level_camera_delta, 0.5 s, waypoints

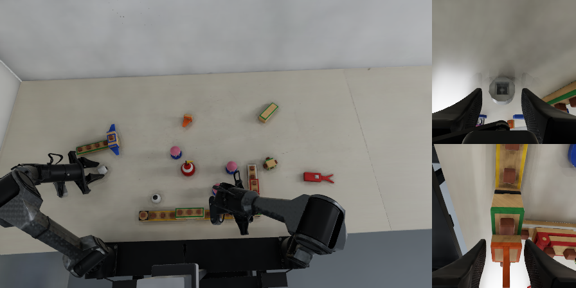R 107 933 169, 35 94 2, -8 1 100, 44. L -426 982 318, 55 78 31, -49 1 87, 46. Camera 1013, 1 92 40, 100 -1 0

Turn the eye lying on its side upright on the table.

R501479501500500500502 L506509504500500500501
